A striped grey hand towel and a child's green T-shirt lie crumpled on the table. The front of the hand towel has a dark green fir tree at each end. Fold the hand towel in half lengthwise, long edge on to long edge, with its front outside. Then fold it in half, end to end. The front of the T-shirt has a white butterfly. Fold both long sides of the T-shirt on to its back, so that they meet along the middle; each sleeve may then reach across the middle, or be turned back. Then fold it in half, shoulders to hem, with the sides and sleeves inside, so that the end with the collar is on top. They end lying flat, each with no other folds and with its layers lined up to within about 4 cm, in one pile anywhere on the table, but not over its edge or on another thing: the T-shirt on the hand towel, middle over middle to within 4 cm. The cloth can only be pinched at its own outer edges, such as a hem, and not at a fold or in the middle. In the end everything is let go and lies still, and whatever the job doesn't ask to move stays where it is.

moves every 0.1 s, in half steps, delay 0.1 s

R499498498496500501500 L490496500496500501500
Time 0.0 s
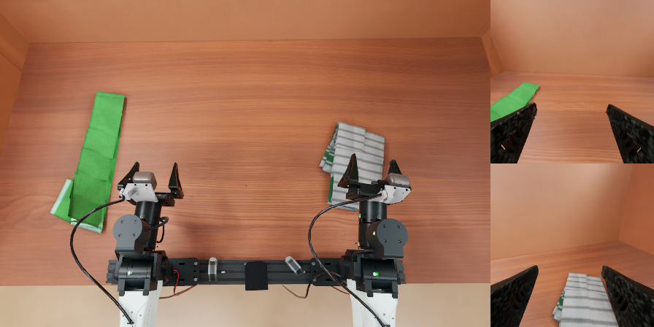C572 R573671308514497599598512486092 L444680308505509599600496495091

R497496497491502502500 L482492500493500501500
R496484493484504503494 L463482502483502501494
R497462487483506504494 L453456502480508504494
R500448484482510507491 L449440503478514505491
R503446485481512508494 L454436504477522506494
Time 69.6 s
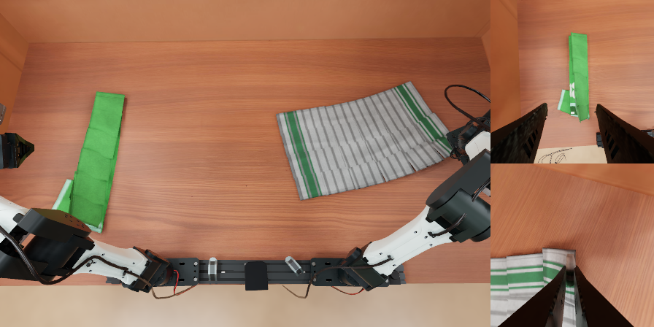C572 R659716330545585525535509407011 L376655311504589545600499493062

R528532490499500506490
R525524492
R527520496501500504490
R526520494
R526524491
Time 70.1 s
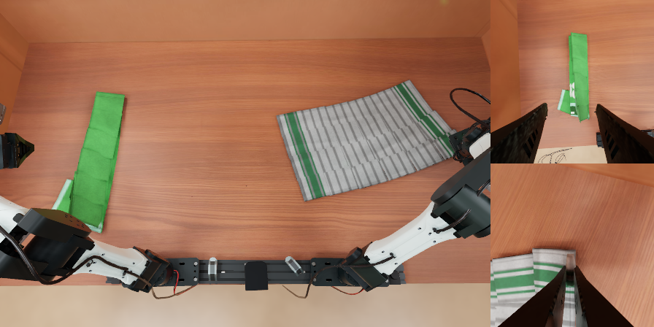C572 R661719330543587526535511407011 L376655311504589545600499493062

R525526490499502506490
R524522491
R519516492
R514512489
R514512489
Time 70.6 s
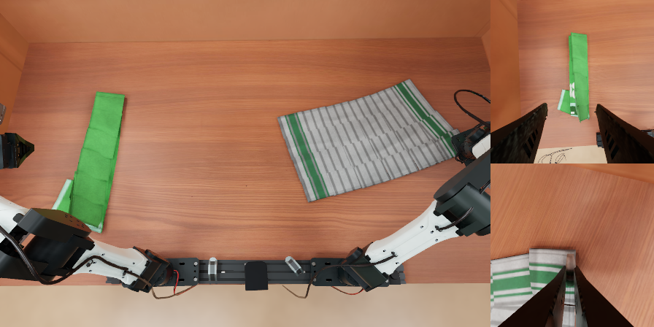C572 R663721330541587527535512407011 L376655311504589545600499493062

R514512489
R514512489
R510512490
R504508492
R502504496
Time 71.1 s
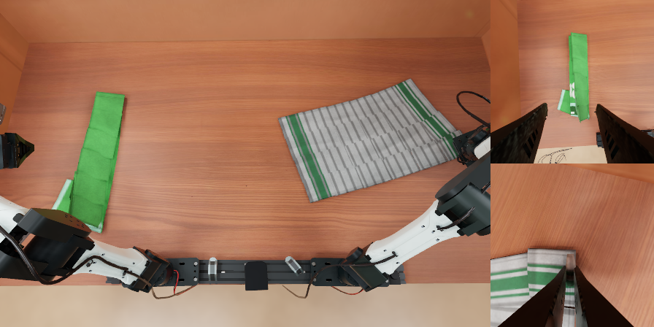C572 R664722329541587526534512407011 L376655311504589545600499493062

hold
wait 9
R499498498500500500514
R496494498500500500512
R495474497500500500524
R489456496500500500515
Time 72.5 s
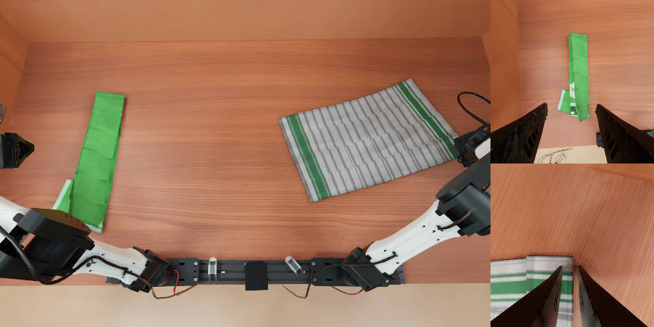C572 R664723328540588525534511407029 L376655311504589545600499493062

R487424503502500496512
R485390513506500492505
R469376531508500491500
R456376547510502490500
R434406562509502492500
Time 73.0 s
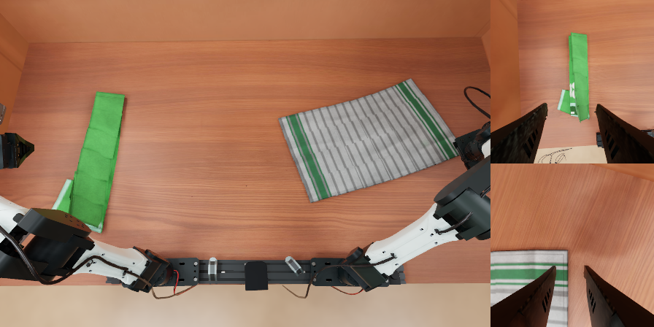C572 R658714328536591521534508406041 L376655311504589545600499493062

R423436561507504496500
R424454552504506499500
R427456550504508499500
R429454553507508496500
R428456554507508496500
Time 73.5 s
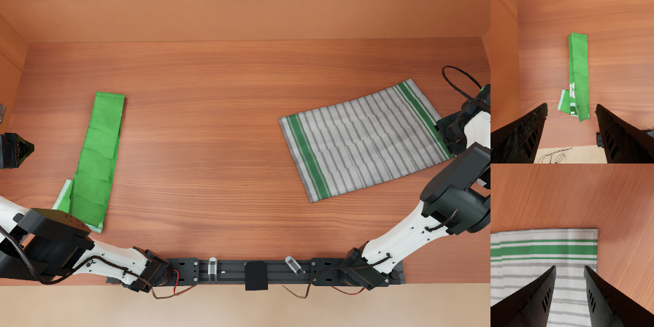C572 R642711338531593520535508407041 L376655311504589545600499493062

R450460536507508496500
R450460536507508496500
R442464540506508498500
R427466547504508499500
R443470541506506498500
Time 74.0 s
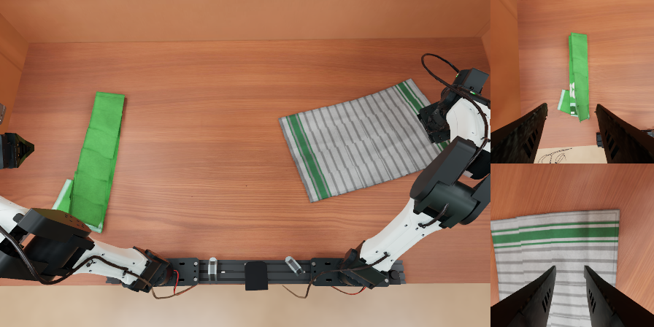C572 R630709345529594519534508406041 L376655311504589545600499493062

R445480537504508499500
R438488535500508500500
R429494543498508501500
R441498535
R443500534501506502505
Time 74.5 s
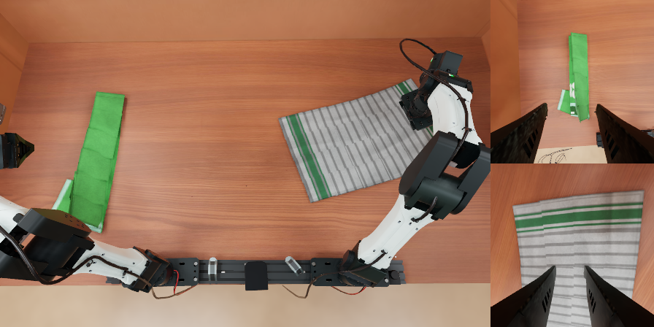C572 R617707353527595518534509406041 L376655311504589545600499493062

R437498534498508501505
R428496541500508503500
R440496534
R440496534501506502500
R435496535500506503500
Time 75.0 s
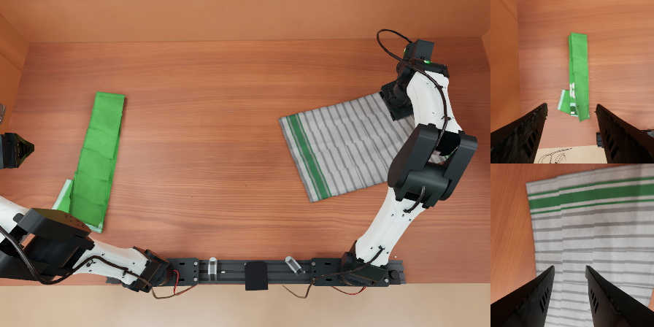C572 R606707359524596516532508406045 L376655311504589545600499493062

R425498544500508503500
R437500534
R435500535500506503500
R433498535500506503500
R429500540501506504500
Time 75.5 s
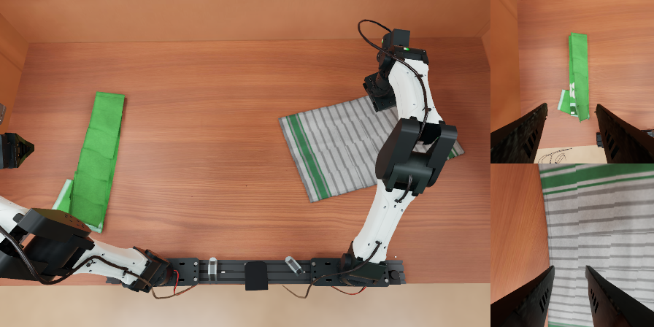C572 R595707366521597513530506405045 L376655311504589545600499493062

R436500532
R442500527501504504500
R449500523501506504500
R451500522501504504500
R450502521
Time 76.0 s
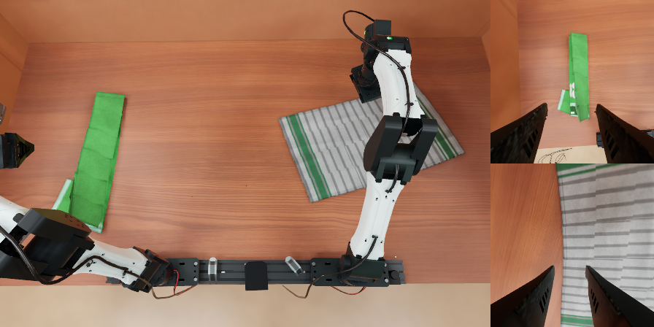C572 R586707372519597513529507405045 L376655311504589545600499493062

R454502517
R462500513
R466500509500502503500
R466500509
R465502511
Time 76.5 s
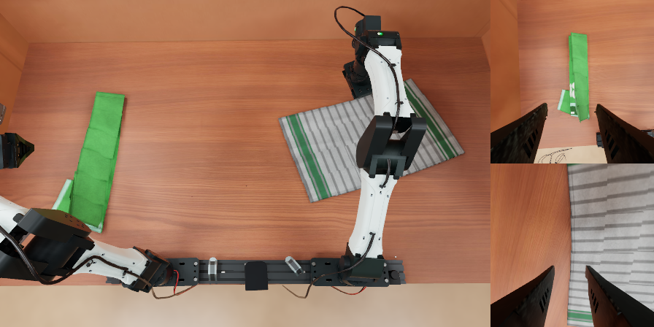C572 R582707374518598512528507404045 L376655311504589545600499493062

R462502510
R467502507
R473502504
R478502502
R480502501
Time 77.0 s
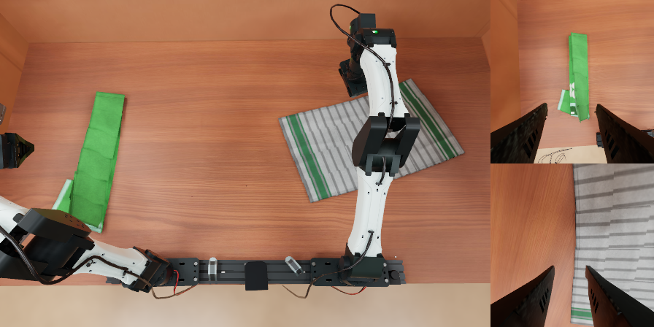C572 R580707376518598513528507404045 L376655311504589545600499493062

R480502501
R482502500
R489502499
hold
hold
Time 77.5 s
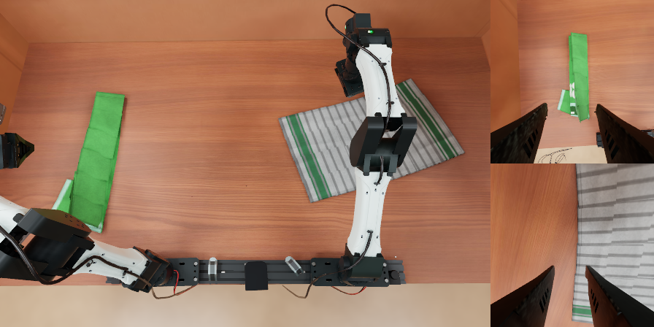C572 R577707376518598513528507404045 L376655311504589545600499493062

R502502496
hold
hold
R502502496
R502502496
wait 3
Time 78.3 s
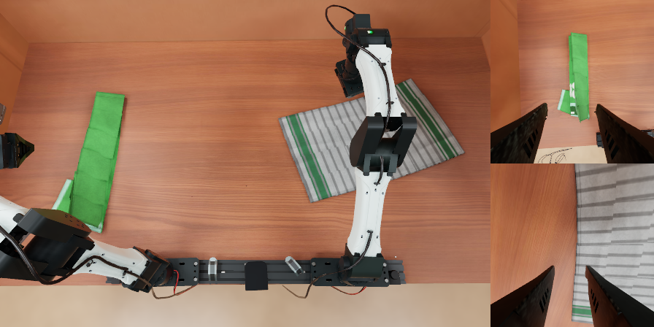C572 R577708375518598512528507404045 L376655311504589545600499493062

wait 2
R506506498501502502500
R510516497
R513528497
R518522503507502502500
R520506502507502502500
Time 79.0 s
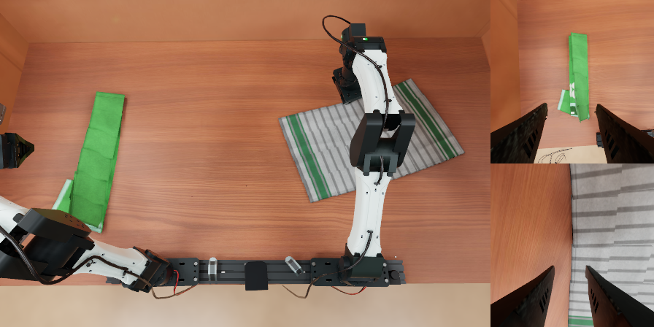C572 R577718373517598507528502404045 L376655311504589545600499493062

R521492506508502501500
R517486512511502501500
R513486513513500500500
R512484511510500500500
R512480511510500500500
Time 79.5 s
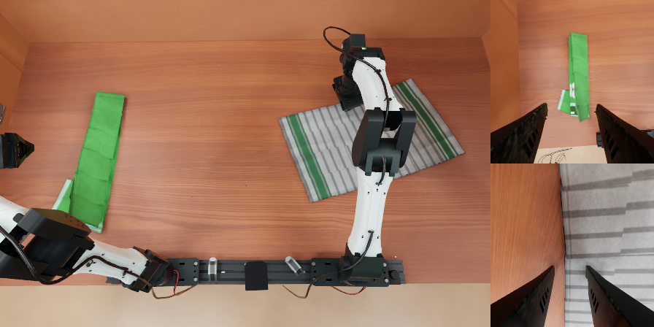C572 R579723372516598507526503404045 L376655311504589545600499493062

R512482511510500500500
R510488510507500499500
R512494508507500499500
R512498508507500499500
R512498508
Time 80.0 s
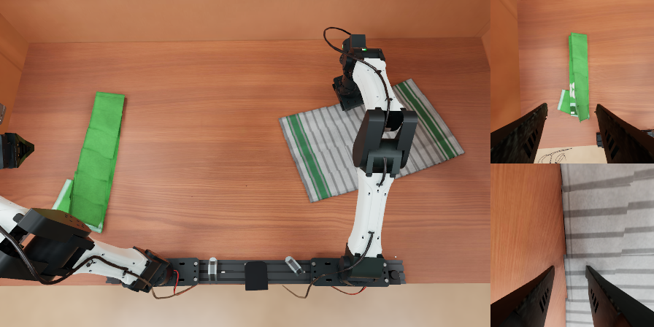C572 R579723373516598509526505404045 L376655311504589545600499493062

R514498507
R514498507
R514498507
R514498507
R512498505
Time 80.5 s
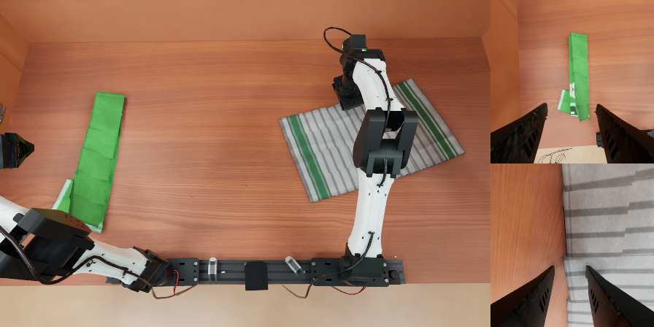C572 R579723373516598510526505404045 L376655311504589545600499493062

R512498505
R514498504
R514498504502500499460
R514498504502500499460
R510500502502500499476
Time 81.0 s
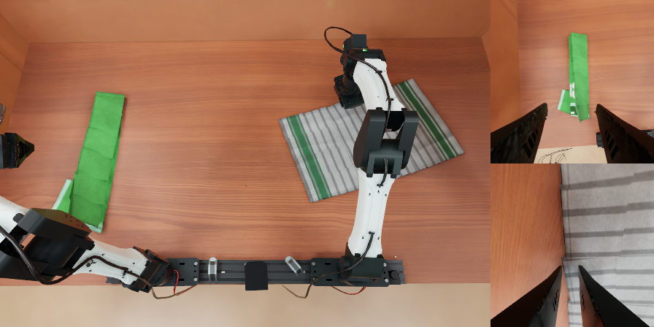C572 R580723373516598511526506404013 L376655311504589545600499493062

R504500502502498499488
R501498502500498500488
R500498500500498500488
hold
hold
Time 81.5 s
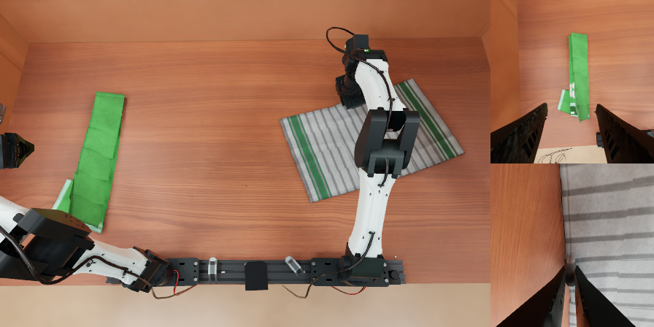C572 R580723373516598511526506404013 L376655311504589545600499493062

hold
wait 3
R500484500
R502472499503500503490
R503440495504500507490
R506410492507498512490
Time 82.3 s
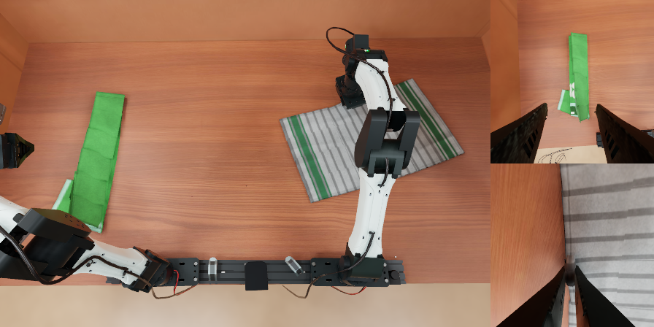C572 R580723372515598509527505404013 L376655311504589545600499493062

R511368491514498517490
R513336494524496519490
R514324486529492520490
R515330475531490521490
R519354451529486523490
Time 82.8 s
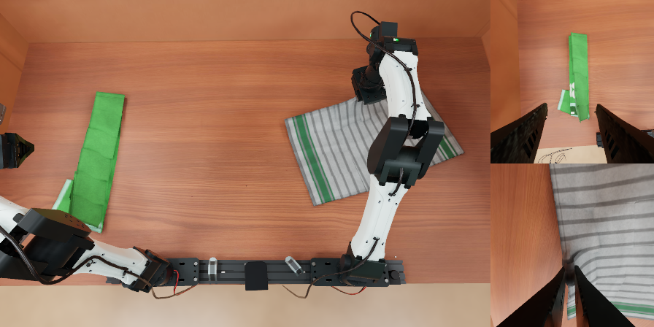C572 R586699367505598517526515405013 L376655311504589545600499493062

R521380431526484522490
R520414424522484521490
R519430432525484518490
R512444439524484517490
R513460437523484515490
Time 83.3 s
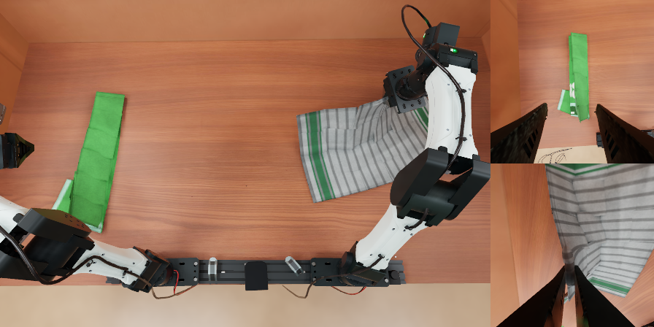C572 R594684350493596528528529409012 L376655311504589545600499493062

R516472435524484514490
R516478435525484511490
R515492436523484509490
R513504437523484509490
R513512440520484509490
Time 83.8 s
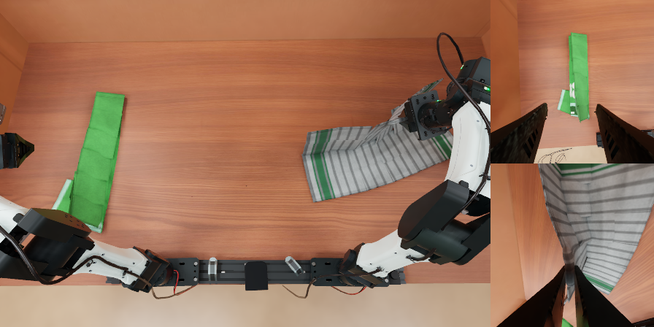C572 R601684335486591539529541414012 L376655311504589545600499493062

R512524446520486509490
R509532454525486508490
R507538455525488508490
R503544459525488508490
R502548467526488510490
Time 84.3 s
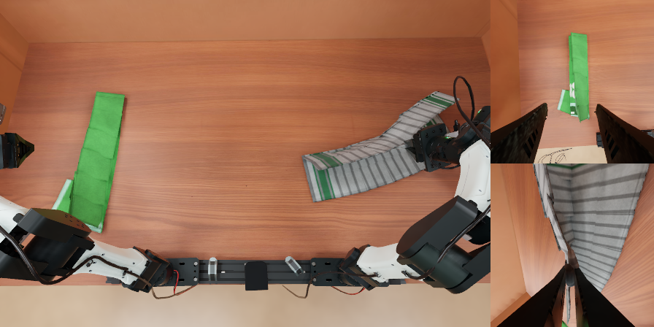C572 R606695323481586548529552419012 L376655311504589545600499493062

R500552472526486510490
R498554476528486508490
R496560480528486508490
R490546488522488511490
R486538493516488510490
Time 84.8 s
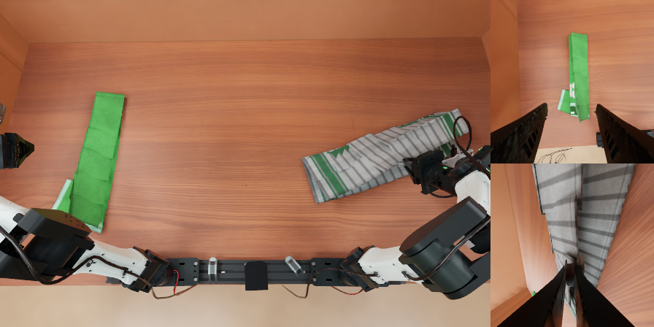C572 R609709316477578558530563428012 L376655311504589545600499493062

R488526502516488507490
R490516503514490507490
R488508505509494508490
R491494505508496506515
R494486502507496505515
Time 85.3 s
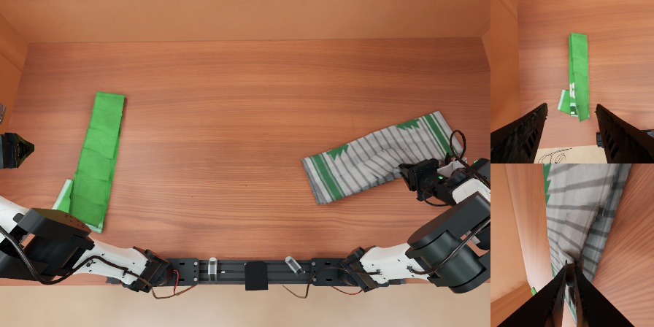C572 R609712315474575561531567432014 L376655311504589545600499493062

R496466495505496506526
R499442493505496503515
R511414504510496497509
R521392513516496492500
R518402516516496492500
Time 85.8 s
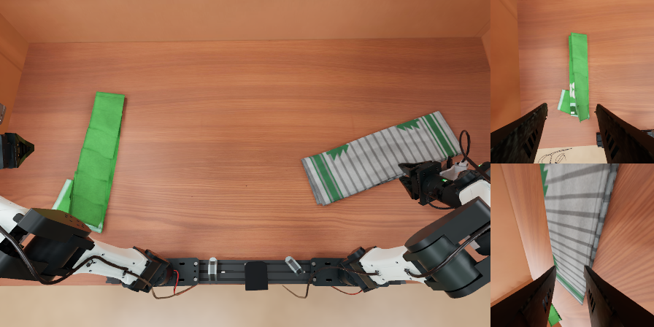C572 R607705311470575559528566430041 L376655311504589545600499493062

R514420517513498494500
R508446516512498495500
R507460515512498495500
R504468515510498497500
R504468515510498497500
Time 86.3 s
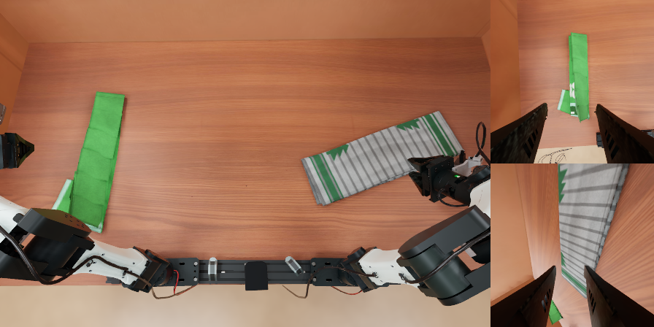C572 R609699311471575560529566431041 L376655311504589545600499493062

R504468515510498497500
R504468515510498497500
R505474512509498498500
R501484507
R498494504
hold
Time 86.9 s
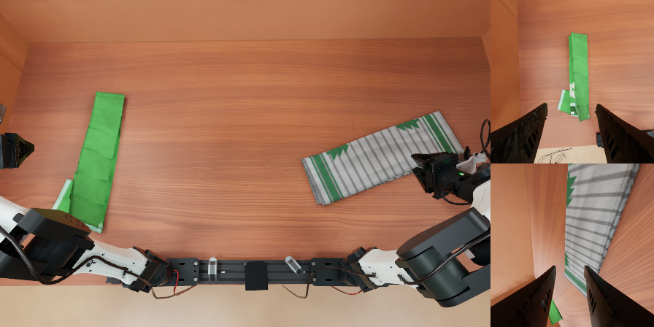C572 R609695313472572563530569434041 L376655311504589545600499493062

hold
hold
R505500503500496497500
R509502505499494493500
R521506513500486487500
R528516518497478484500
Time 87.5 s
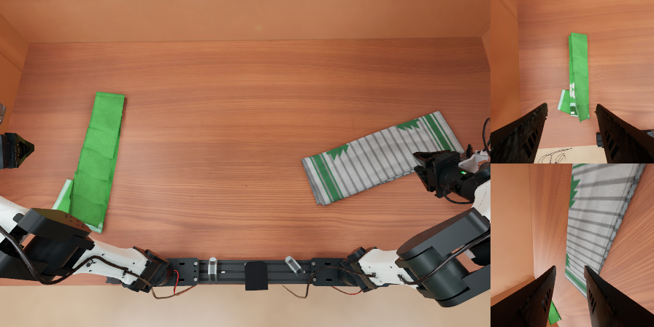C572 R611693314473572564535569437041 L376655311504589545600499493062

R540528524495470478500
R546538524493466472500
R547538526493462467500
R546538527494458464500
R547540529494458464500
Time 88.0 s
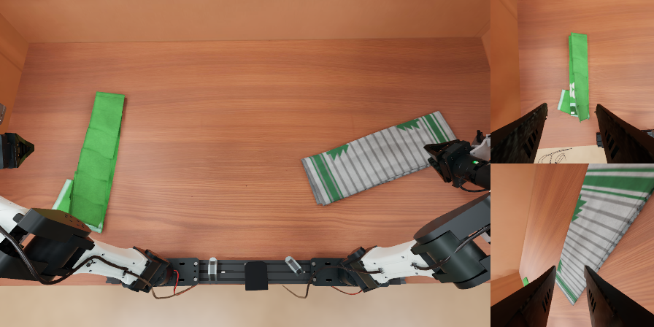C572 R621693320473576560557562447041 L376655311504589545600499493062

R547542529492458465500
R546544527492458465500
R548544527492458465500
R548544527491458464500
R548546527491456464500
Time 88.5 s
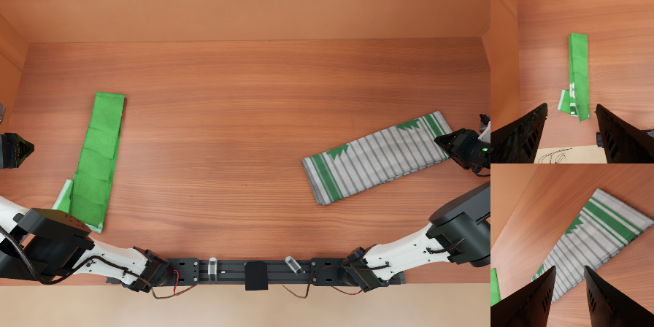C572 R631695327477581555581546465041 L376655311504589545600499493062

R546546527491456464500
R546548527491458466500
R546548527491458466505
R546548527491458466505
R546550527491458466500
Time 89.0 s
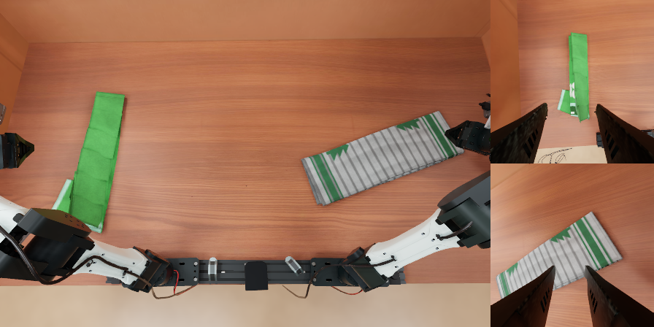C572 R642697334484585550596525488045 L376655311504589545600499493062

R547550529491458466500
R547552529489458465500
R546554527488458466500
R542554525487460469500
R536552522488464473500
